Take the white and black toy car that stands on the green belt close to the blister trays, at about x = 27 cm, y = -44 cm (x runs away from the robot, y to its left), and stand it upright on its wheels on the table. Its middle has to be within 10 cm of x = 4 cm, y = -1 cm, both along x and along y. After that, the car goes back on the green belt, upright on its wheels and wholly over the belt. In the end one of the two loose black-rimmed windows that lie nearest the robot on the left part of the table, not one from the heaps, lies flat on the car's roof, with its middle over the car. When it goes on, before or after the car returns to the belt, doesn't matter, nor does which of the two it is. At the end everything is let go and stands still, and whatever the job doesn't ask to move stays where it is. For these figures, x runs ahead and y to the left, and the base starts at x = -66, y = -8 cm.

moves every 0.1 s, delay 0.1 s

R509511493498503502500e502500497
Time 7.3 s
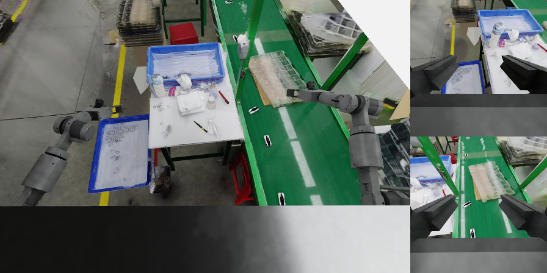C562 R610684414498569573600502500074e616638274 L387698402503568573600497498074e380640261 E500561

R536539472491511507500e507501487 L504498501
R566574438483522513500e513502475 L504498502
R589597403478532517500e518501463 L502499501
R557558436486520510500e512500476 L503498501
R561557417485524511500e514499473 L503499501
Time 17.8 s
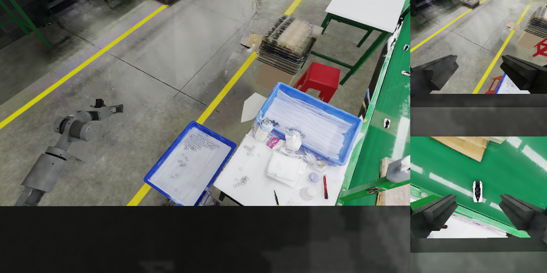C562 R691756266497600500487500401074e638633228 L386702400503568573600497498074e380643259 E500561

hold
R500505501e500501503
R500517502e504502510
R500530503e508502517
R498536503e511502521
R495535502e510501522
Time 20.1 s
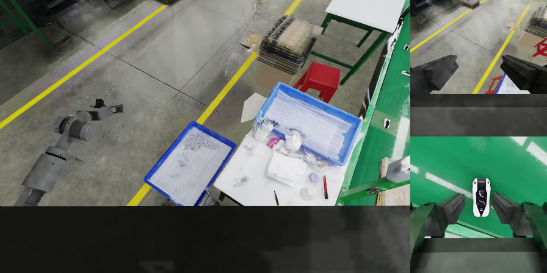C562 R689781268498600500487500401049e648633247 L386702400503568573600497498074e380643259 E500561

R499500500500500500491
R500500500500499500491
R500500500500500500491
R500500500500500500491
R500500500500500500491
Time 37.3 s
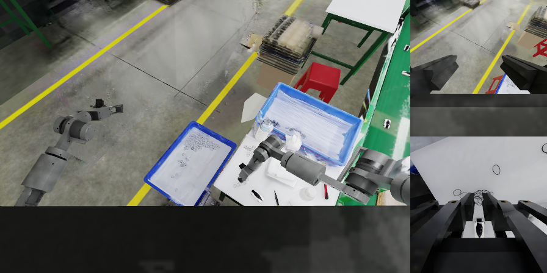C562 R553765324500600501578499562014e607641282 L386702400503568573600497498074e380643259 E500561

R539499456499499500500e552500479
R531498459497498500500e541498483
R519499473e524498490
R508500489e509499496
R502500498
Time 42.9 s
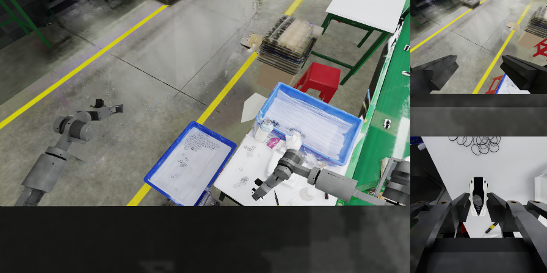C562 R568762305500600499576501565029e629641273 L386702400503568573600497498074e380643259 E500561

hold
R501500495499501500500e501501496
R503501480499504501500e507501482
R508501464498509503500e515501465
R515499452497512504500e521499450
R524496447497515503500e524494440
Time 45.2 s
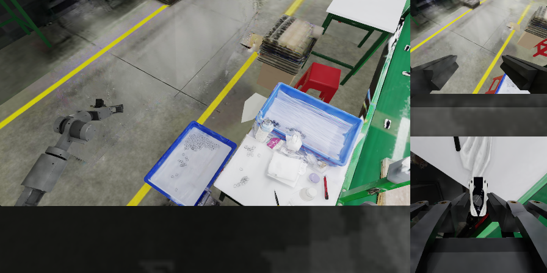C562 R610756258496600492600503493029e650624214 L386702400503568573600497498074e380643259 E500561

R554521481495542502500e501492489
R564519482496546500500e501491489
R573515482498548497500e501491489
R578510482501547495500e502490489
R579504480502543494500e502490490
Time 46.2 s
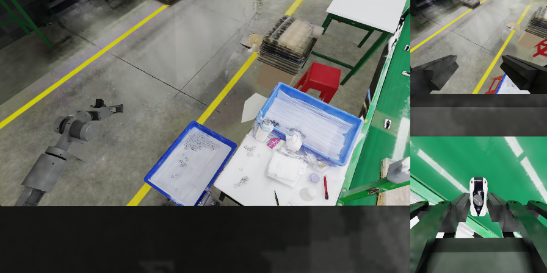C562 R674766240498600499514500401029e652615205 L386702400503568573600497498074e380643259 E500561

hold
hold
hold
R500506500
R500512500
R499514501
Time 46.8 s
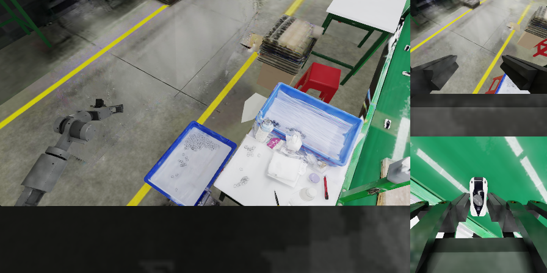C562 R675768239497600499514499401029e652617207 L386702400503568573600497498074e380643259 E500561

R499514501
R500511501
R500511501
R500513501
R499513501
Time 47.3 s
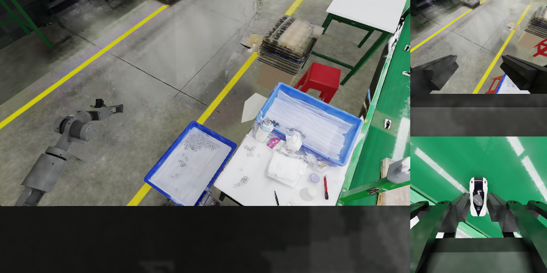C562 R674775239497600499515499401029e650622212 L386702400503568573600497498074e380643259 E500561

R499514501
R500511501
R500507502
R500505501
R500503500500500500524
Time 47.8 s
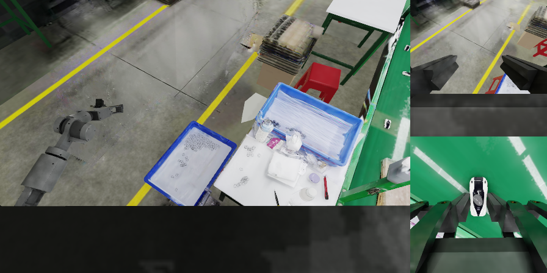C562 R674780240497600499514499401029e648626218 L386702400503568573600497498074e380643259 E500561

R500501500500500500524
R500500501500500499518
R500500501500500499505
hold
hold
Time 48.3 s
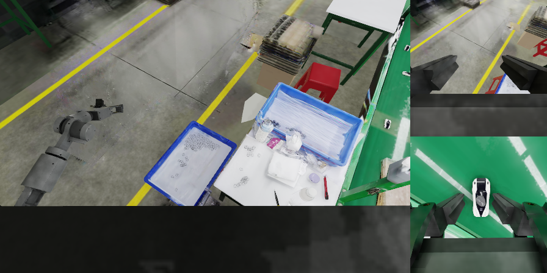C562 R675781241498600500514500401051e647626218 L386702400503568573600497498074e380643259 E500561

hold
R500494500
R500488499
R500486498
R501486497
R501486498
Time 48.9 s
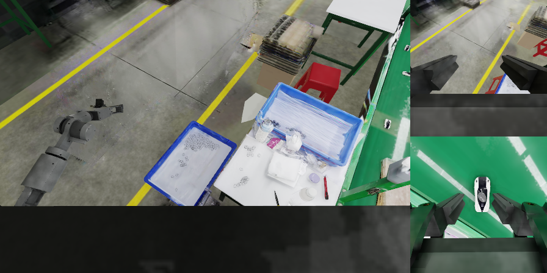C562 R674776242498600500513501401051e649623213 L386702400503568573600497498074e380643259 E500561

R500486499
R500487499
R501487499
R501492498
R500498498
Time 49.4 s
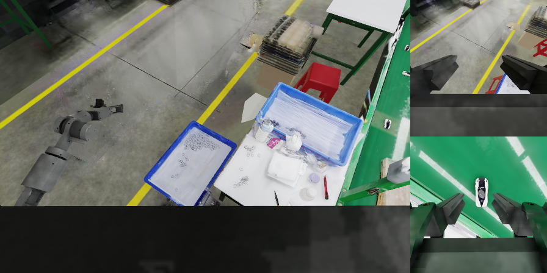C562 R674769242498600500513501401051e651618208 L386702400503568573600497498074e380643259 E500561

hold
hold
hold
hold
hold
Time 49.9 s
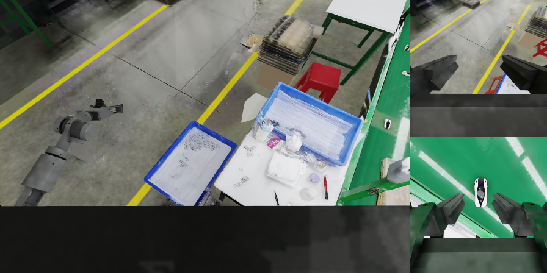C562 R674769241498600500513500401051e651618207 L386702400503568573600497498074e380643259 E500561

hold
hold
hold
hold
hold
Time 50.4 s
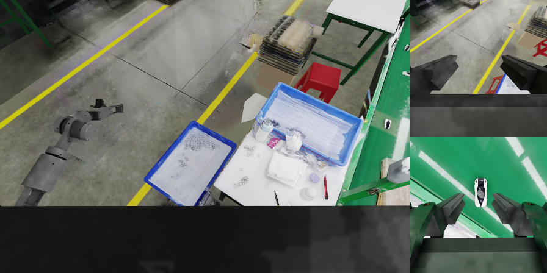C562 R674769241498600500513500401051e651618207 L386702400503568573600497498074e380643259 E500561

hold
hold
hold
hold
hold
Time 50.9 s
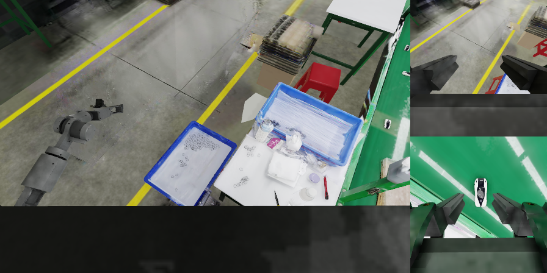C562 R674769241498600500513500401051e651618207 L386702400503568573600497498074e380643259 E500561

done
